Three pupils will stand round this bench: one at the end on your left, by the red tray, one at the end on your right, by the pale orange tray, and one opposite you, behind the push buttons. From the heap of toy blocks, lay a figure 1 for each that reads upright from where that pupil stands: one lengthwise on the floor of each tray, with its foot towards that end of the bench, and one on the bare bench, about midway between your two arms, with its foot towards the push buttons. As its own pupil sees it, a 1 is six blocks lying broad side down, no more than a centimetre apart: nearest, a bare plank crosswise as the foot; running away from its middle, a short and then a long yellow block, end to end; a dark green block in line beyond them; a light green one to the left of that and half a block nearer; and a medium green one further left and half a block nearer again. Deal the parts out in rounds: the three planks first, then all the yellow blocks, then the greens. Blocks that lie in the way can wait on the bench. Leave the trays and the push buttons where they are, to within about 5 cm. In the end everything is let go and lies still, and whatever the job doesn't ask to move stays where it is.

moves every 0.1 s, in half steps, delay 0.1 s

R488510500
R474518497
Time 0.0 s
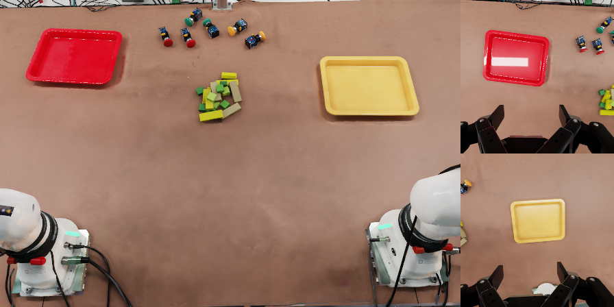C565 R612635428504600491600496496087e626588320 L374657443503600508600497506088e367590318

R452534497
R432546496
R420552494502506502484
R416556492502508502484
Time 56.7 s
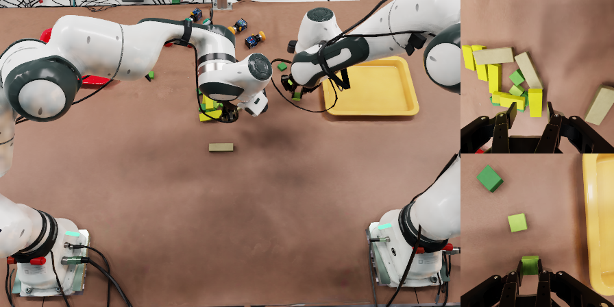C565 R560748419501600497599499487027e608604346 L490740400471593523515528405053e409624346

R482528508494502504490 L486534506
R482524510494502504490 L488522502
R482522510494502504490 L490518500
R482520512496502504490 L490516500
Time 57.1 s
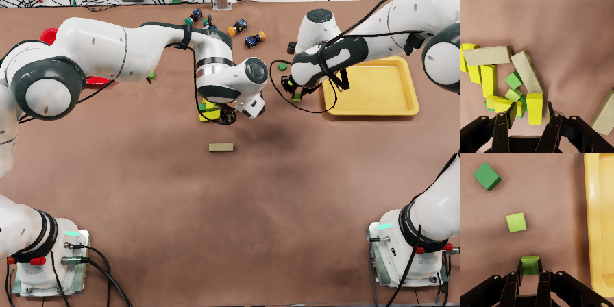C565 R560749419501600496599498487027e607605347 L489745401471593523515528405053e409626347

R482518510496502504490 L490516502
R482518510496502504490 L486518500
R484516508496502504490 L484518496500502500500
R488514506496502502517 L486514494
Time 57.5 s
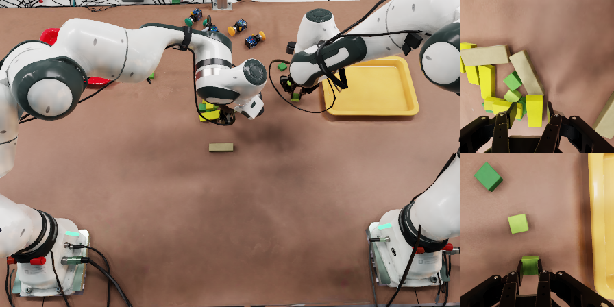C565 R558751420500600495599500487027e607606349 L488747401471593523515528405053e410626348

R494506504498500502517 L488510496
R498500502498500500517 L490506498
R500494498500500500510 L492502498
R502492496 L492502498
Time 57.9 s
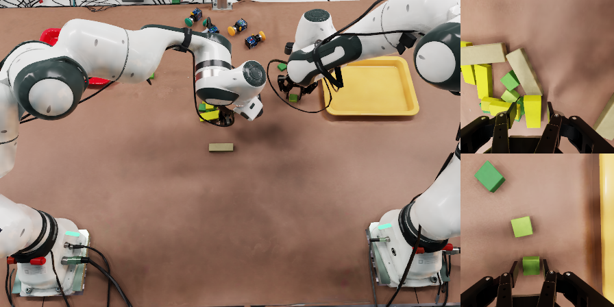C565 R557752421499600494599500487044e606608350 L488748401470593522515528405053e409627348

R502494496 L492502498
R504494496 L492502498
R504494496 L492498498
R504494496 L494494500502500500460
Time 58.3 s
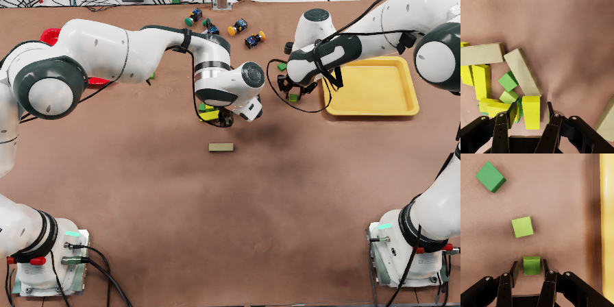C565 R557752421499600494599500487044e606608350 L487749400471593522514527405052e409626348

R504494496 L496490500502500500460
R504494496 L496488500502500500460
R504494496 L496488500502500500464
R504494496 L496492500502500500473
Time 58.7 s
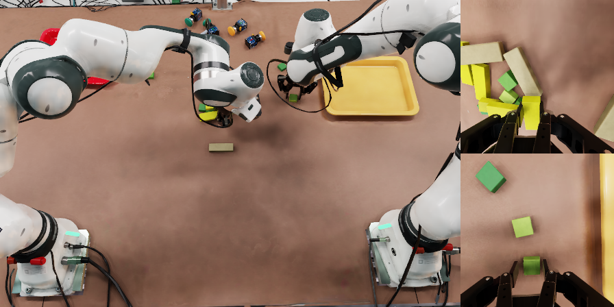C565 R557752421499600494599500487044e606607350 L487748400471593523514528405028e409626348

R504496496 L498496500500500500473
R504496496 L500500500500500500473
R502498496
hold
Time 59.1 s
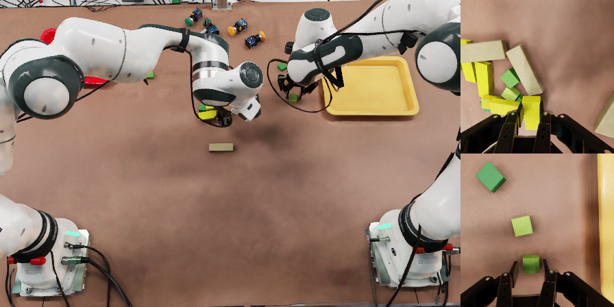C565 R558751420499600494599500487044e607607349 L486747401471593524514528405028e408625347

hold
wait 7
R502494498498500500500 L498488496498500502490
R504486494496500498500 L494476492
R498470496 L492446494
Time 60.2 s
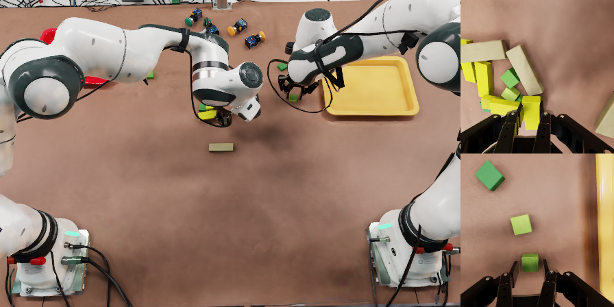C565 R558751420499600494599500486044e607606349 L486747401471593524514528405028e408624347

R490454498 L490418496
R472446505498496498500 L468412505496498504490
R456444509500494500500 L446416515494498504490
R442454515500490500500 L423440522488498504490
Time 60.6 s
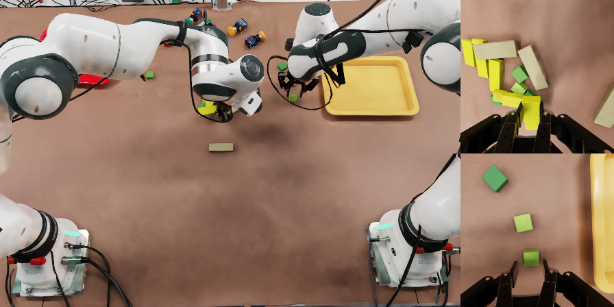C565 R555744421500600494599500488044e607605347 L485736404471593525516530406028e405620346

R434464519500488500500 L411462526486496504490
R430474520500486498507 L403480524482494504490
R429482526502484498507 L407488522480494504490
R429492528502482498509 L412492518478494504490
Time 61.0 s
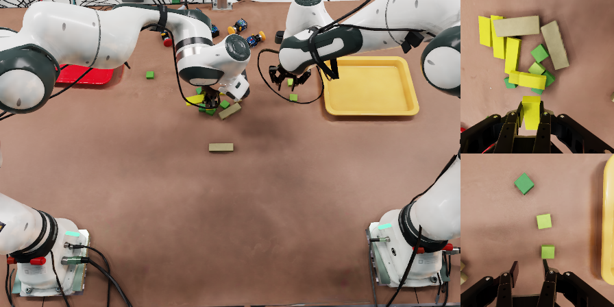C565 R545737422499600495600501494051e605605346 L471734410469593518521525405028e399616347

R431502532500482496500 L414492518480494504490
R433510535500480496500 L416490518480494506490
R433512539500480494500 L414488518480494506490
R433514539500478494500 L414486518480492506490
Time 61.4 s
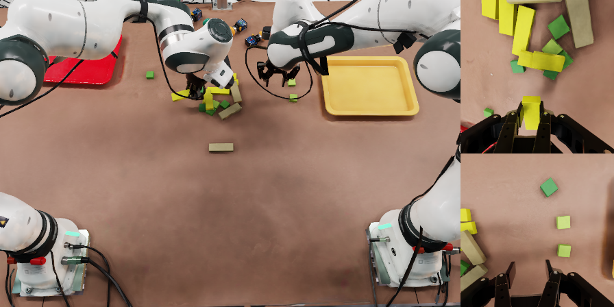C565 R535735423499600495600501500053e601607347 L459734415467594509525518405028e394615349

R433512539500478494500 L414486520480492506490
R431512538500478494500 L413486522480492506490
R431510540502478494500 L415486524480494506490
R431510540502480494500 L419484526478494506490
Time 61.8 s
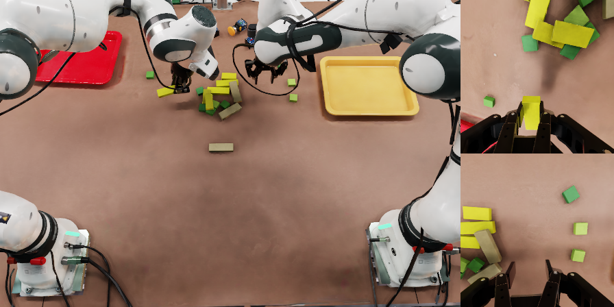C565 R526733425500600495600501507053e598611349 L447735420464593502530514405028e390615350

R433510541502480496500 L423484528478494506490
R433512541502480496500 L425488528478492506490
R433512541502478494500 L429496530478492504490
R433512543502480494500 L435514529478492504490
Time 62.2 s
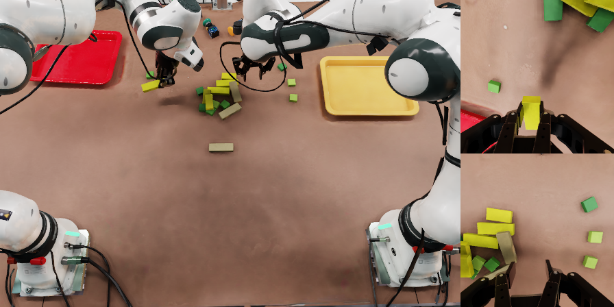C565 R517731428500600496599501515053e593616351 L434733425460592494534509406028e386616352

R435512541502480494500 L445530527480494502490
R451516537502484494500 L466532519482496500490
R461518535502488494500 L484542510484498498490
R469518535502490494500 L496542506486498498490
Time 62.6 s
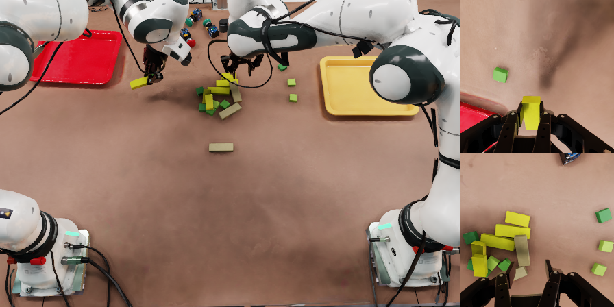C565 R508730430501600496598500522053e589622353 L424737428458590488538505408028e385619355

R473516533502492496500 L502540504486500498490
R475516531502492496500 L504536506488500498490
R481516528502492494500 L506530506490502498490
R485518526502494494500 L508526506490502498490
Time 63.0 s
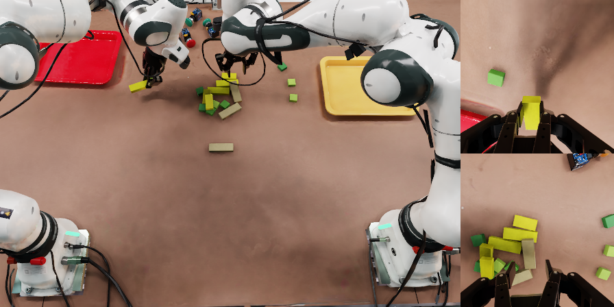C565 R504730431500600496597501523053e587625354 L423742428458590486539504408028e385621357

R487518526502494494500 L508524506492502496490
R489518526502494494500 L510524506492504496490
R491518526502496494500 L510524508494504496490
R491518526502496496500 L512524508494504496490
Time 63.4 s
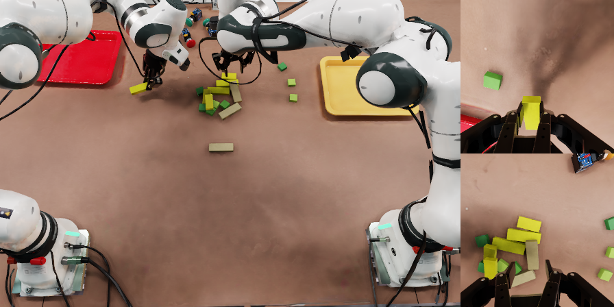C565 R502729431501600495597500524053e585627355 L423744428459590485539502408028e385623358

R495520524502496496500 L512520508494504498490
R498520522502496496500 L510514508494504498490
R500520520502496494500 L512510510496504498490
R502520518502496494500 L510508510496504498490
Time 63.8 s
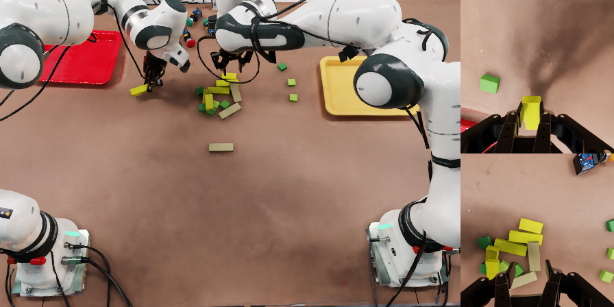C565 R501729432501600495597501524053e585629355 L423746428459590484539502408028e385624359

R502520518502496494500 L510508510496504498490
R502520518502496494500 L510508510496504498490
R500518518 L510506508
R498510516 L508506504
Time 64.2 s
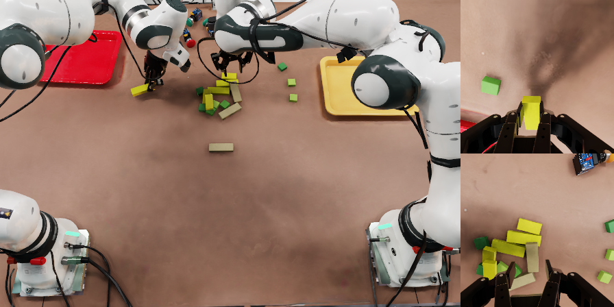C565 R502732433503600496597498525053e584630356 L424746429459590485538501408028e385624359

R496502512 L504504500
R498494506
R498492500 L498496496
R500492498 L498494496
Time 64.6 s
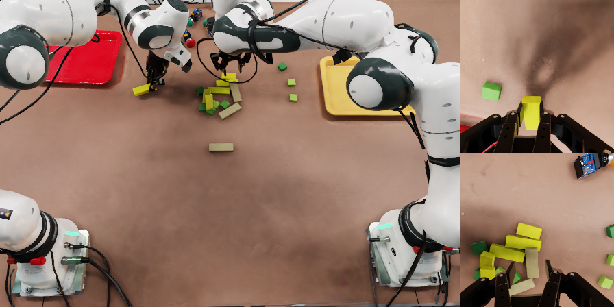C565 R501732435503600496597498525053e583633357 L424747430459590484537500407028e386626360

R502496496 L498494496
R504498496 L500496494
R504498496 L500496496
R504498496 L500496496
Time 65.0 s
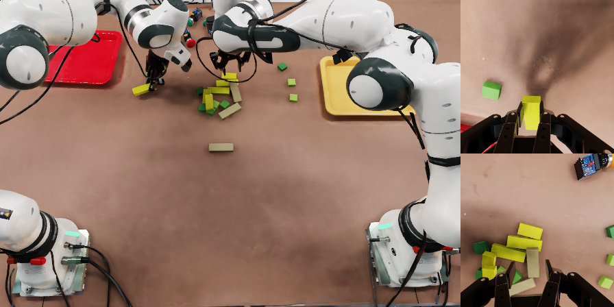C565 R501732435503600496597498525053e583633357 L424747429459590483538500407028e386626360

R504498496 L498496498
R504498496 L498496498
R504498496 L498496498
R502510498502500502500 L500504500
R500522502 L502510500500498500490
R500544502 L504518500
R500556504 L504524502
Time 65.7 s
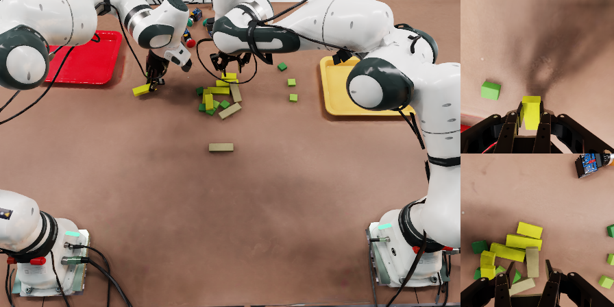C565 R501734434504600496597498526053e583633357 L425747429460590483538500407028e386626360

R498560508 L504528502
R498560510 L504530502
R498554514504502504500 L506530504
R496548516504502504500 L506528508
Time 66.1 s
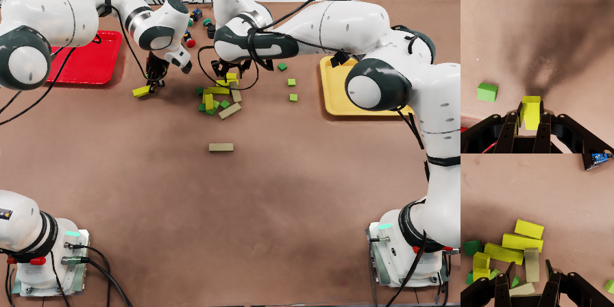C565 R502741433504600496596498526053e583635358 L424749428459589482538499407028e386627360

R496536516504502504500 L508524510
R496530516504502504500 L508520510
R496528516504502504500 L510518512
R496526516504502504500 L510516512
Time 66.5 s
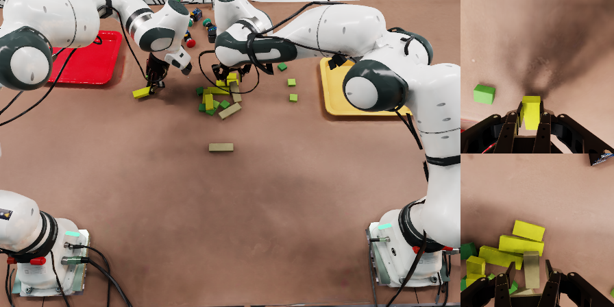C565 R502745432503600496596498526053e583636358 L424750428459589482538499407028e386628361

R498526512 L508514510
R502528510502502500500 L504512506
R502524510 L502508504
R500520512 L500502502502498500517
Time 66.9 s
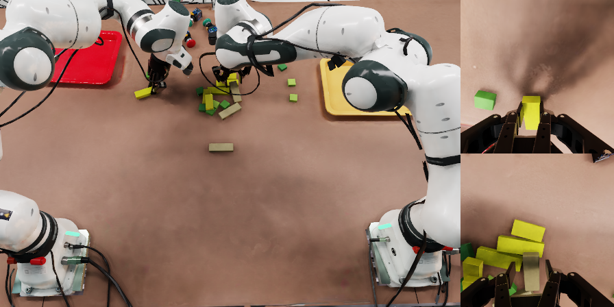C565 R503747432504600495596497527053e582637358 L425752429460590482538499408028e387629361

R498516512 L498498502502498500517
R498512514 L498496502500500500517
R496512514 L498496500500500500510
R496510514 L496496500
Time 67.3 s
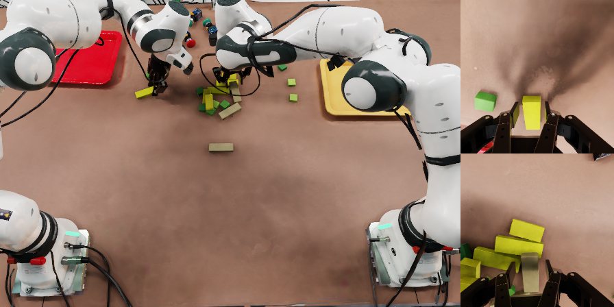C565 R503748432504600495596497526053e582637359 L426752430460590482539499408045e387629361

R494508512 L496496498
R492506508 L496496498
R492502506 L496496498
R494498502502500502460 L496496498
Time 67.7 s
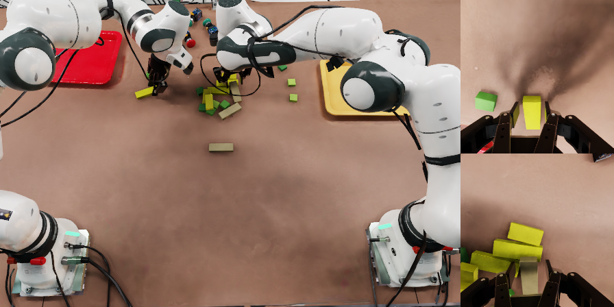C565 R503749434503600496597498526053e582638359 L426752430460590482539499408045e387629362

R496498502500500500460 L496496498
R500496500500500500460 L496496498
R502498498500500500465 L498496498
R502498498500500500471 L498496498
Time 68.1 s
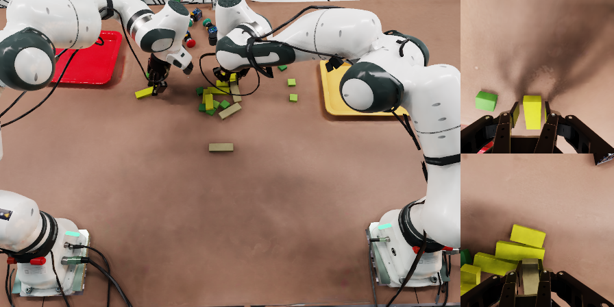C565 R502749434503600497597498526029e582639359 L425752430460590482539499408045e387629362

R502498496500500500471 L500496498
R502498496500500500471 L500496498
R502498498 L500496498
R504498498 L498496498
R504498498 L498498498
R504498498 L496498498
R502498496 L498498498
R502498496
R502498496
R502498498
R502498498
R502498498
R506484494498500498490 L496486494498502502500
R510468490496502496490 L494470490
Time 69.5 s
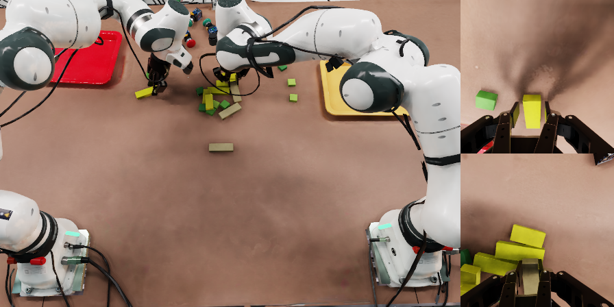C565 R502748434503600497597498526029e582637359 L425751429460590482539499408045e387628361

R524444493 L508448488
R538422493 L522430488
R562422495 L546432485502498496500
R580432496496504500490 L566444483504496492500
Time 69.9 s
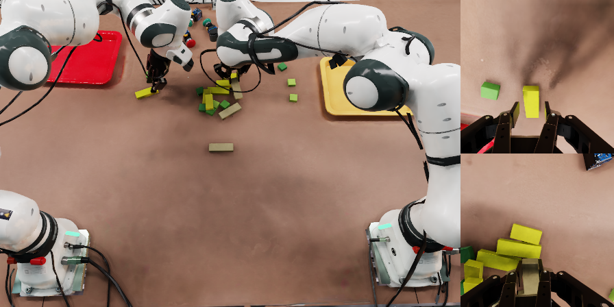C565 R504741435503600498597497526029e585633358 L427743429459590483538500408045e387626359

R596454494494504500490 L585464478506494486505
R600472492494502502490 L595482474506490484505
R598486490492502504490 L599494474508488482506
R594492488492502506490 L601502474508486482500
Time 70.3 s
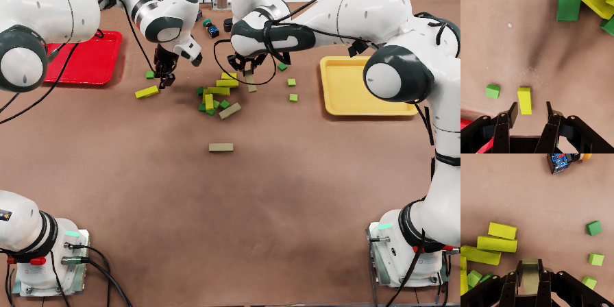C565 R521736437505600497597495522029e592623356 L440737426465593487539502408050e389623357

R590494486490504506490 L601504474508486482500
R588492488490504508490 L601504474508486482500
R586490488492504508490 L601504474508486480500
R586488492492502508490 L601504474506486480500
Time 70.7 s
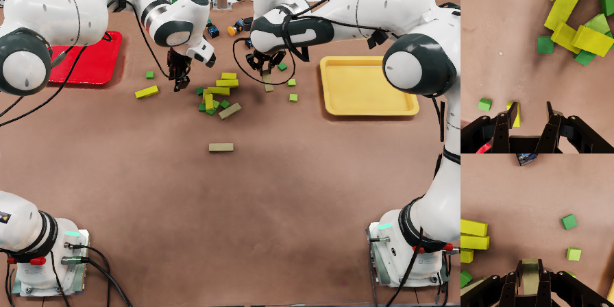C565 R535736437505600495598496519029e599617356 L452737424471595490541504409051e392623355

R586488492492502506490 L601504474506486480500
R584488492492502506490 L601504474506486482500
R582488494494504506490 L601504476506486480500
R580490496494504508490 L603506476506484480500
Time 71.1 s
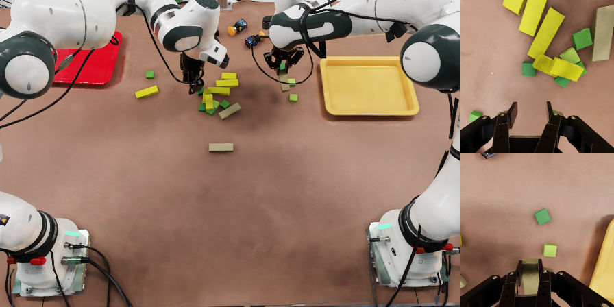C565 R551736437505600492599496516029e606612354 L467736420479598495545505411051e395622354

R582490496494504508490 L605506476504484480500
R582488496494504508490 L605506478504484480500
R582488498494504508490 L607508478504486480500
R580488498494502508490 L608508480504486480500
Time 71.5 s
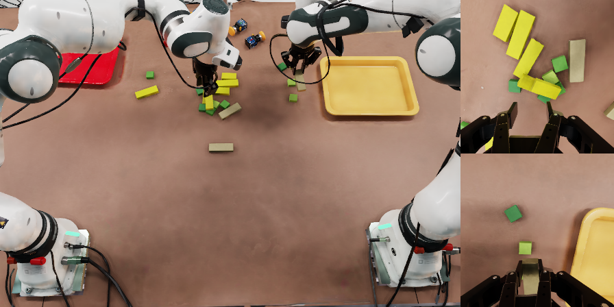C565 R564736437504599489599497512029e610609353 L478736416485599498548506412051e398622352

R578488500494502508490 L610510482502484480500
R578488500494502508490 L612512485502484478500
R578488502494504508490 L614514487500486480500
R576488502496504506490 L616516487500486482500
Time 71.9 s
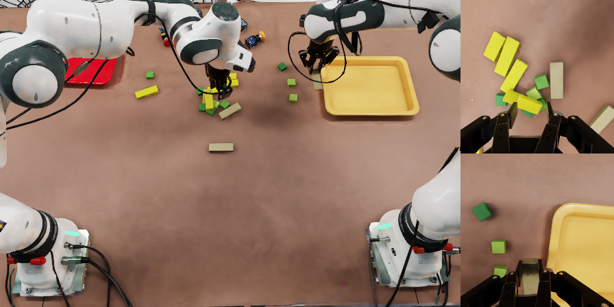C565 R579736437504599487600497510029e615607352 L491734413493600502551506414051e402623351

R576488502496504506490 L604516490498488486500
R576486502494502508490 L594516494496488488500
R576486502494502508490 L568518504496490492500
R578486504494504508490 L544520509496490494500
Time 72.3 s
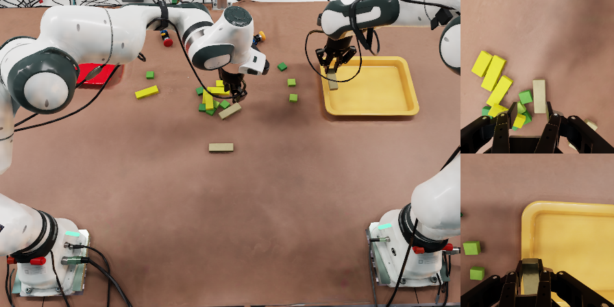C565 R595736438504599485600497506029e620605351 L503734410497600503552504415051e406626350

R578486502494504508490 L528520511496490496500
R576486500494504508490 L520518510496490496500
R576486500492502508490 L520516508496492496500
R576486500492502506490 L520514506496492496500
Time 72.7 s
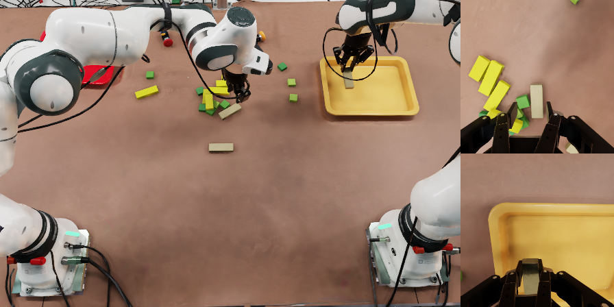C565 R608736439503599484600497503029e624605351 L503735410498600503553504415051e408628350

R576486500492502506490 L520512506496492496500
R576486502492502508490 L518508506496494498500
R576484504492502508490 L512502506
R576484506492504508490 L506496504
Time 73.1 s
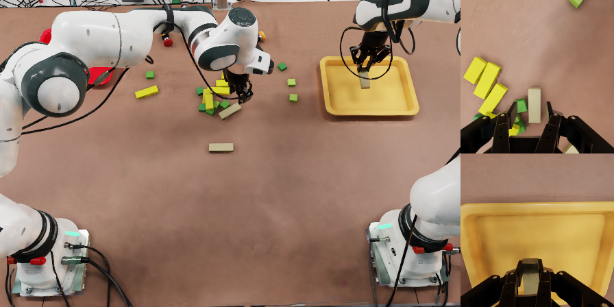C565 R623737439503598481600497500029e628604351 L506737411499600501556501417051e409630351

R576484510492504508490 L500494502
R574486512494502508490 L496494500
R572492516494500508490 L494496500
R566498517494500508490 L494498498
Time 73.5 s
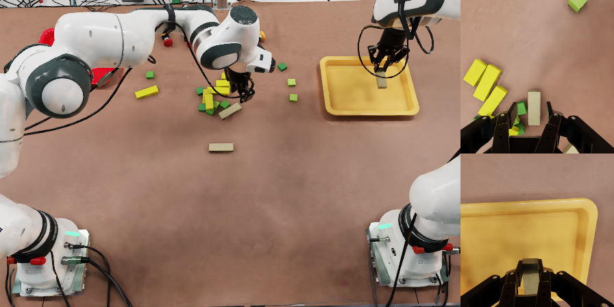C565 R637736438503598480600497497029e632604351 L506737411499600501556501417051e410632351

R546502517494498508490 L496498498
R530516521496498508490 L496498498
R517528522496498508490 L496498498
R512536522496496508490 L496498498
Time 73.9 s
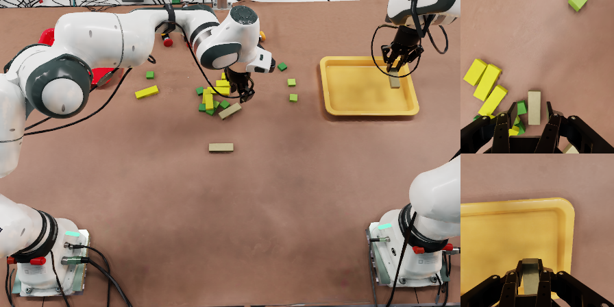C565 R646736437502598478600497495029e634605352 L506737411499600501556501417051e410632351

R509538526496496508490 L496498498
R505530528498496508490 L496498498
R501528532500496508490 L496498498
R495526532500496508490 L496498498
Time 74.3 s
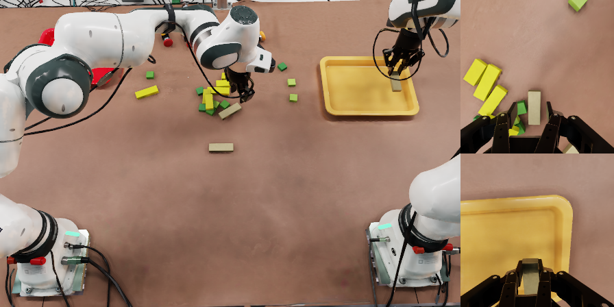C565 R648740436502597477600497496029e635607354 L506737411499600501556501417051e410632351

R493526532502496508490 L496498498
R491528530502496506490 L496498498
R491530530502496506490 L496498498
R491526528500496506490 L496498498
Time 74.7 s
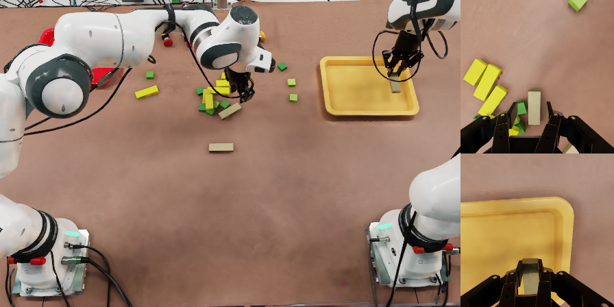C565 R648743437502597477600497496029e636608355 L506737411499600501556501417051e410632351

R491520526500496506490 L496498498
R491514528500496506490 L496498498
R491510530502498506490
R491510530502498506490
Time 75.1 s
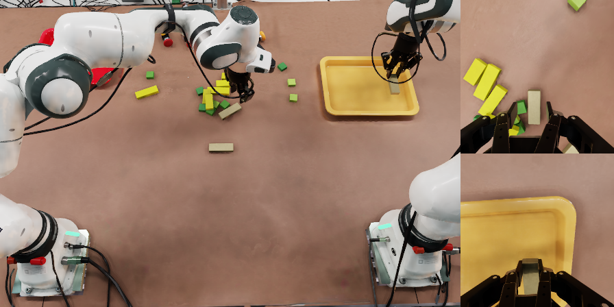C565 R648744437502597477600497496029e636609356 L506736411499600501556501417051e410631351

R491510528500498506490
R491510526500498506490
R494508520
R494502512
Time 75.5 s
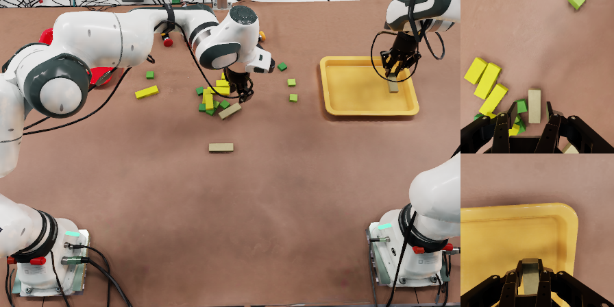C565 R648745440500598478600499497029e636610357 L505736411498600501556501417051e409631351

R496498504
R496492496
R498492494
R498492494
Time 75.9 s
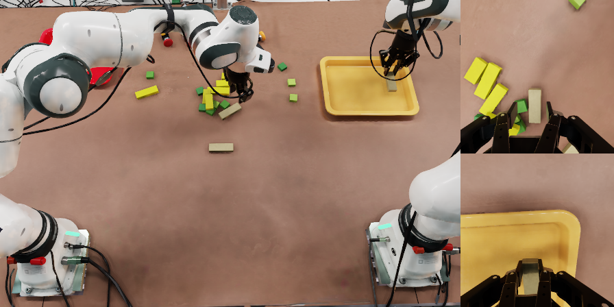C565 R648745441500597477600500497029e636612359 L505736411498600501556501417051e409631351

R498494494
R498494494
R498496496
R498496496
R498496496
R500496496
R500496496
R500500498504500500490 L506512502502500498500
R500504500508500500490 L508522506502500496500
